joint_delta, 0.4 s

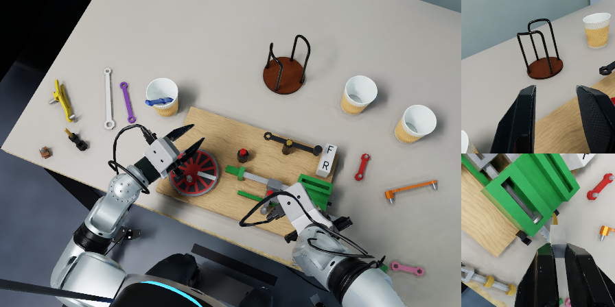R joints -142 -66 137 -38 113 38 -30, 273 -136 142, 55 0 -84, 71 -52 47, 8. L joints 1 28 4 -36 -12 23 -18, 314 147 159, 92 -38 -9, -39 -88 -25, 29. Camera 61 -52 944, 30 14 -94, 43 -90 0

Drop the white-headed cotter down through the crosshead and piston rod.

R543698373723349671881492 L500500500500500500500501
